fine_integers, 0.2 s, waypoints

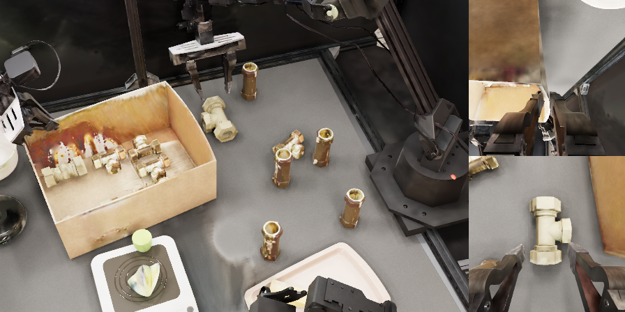R 306 -131 74, -40 -1 -92, -4 100 1, 48. L 271 194 122, 14 -67 -73, 98 19 1, 6. Camera -609 108 1022, 61 -19 -77, -29 -96 0
30608,-13110,7410,588,-27319,8,4797,27057,19416,12244,15804,19173,-6204,554

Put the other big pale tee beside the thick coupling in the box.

30610,-13114,6444,537,-27319,15,4772,26965,19744,11620,16057,19258,-6103,0
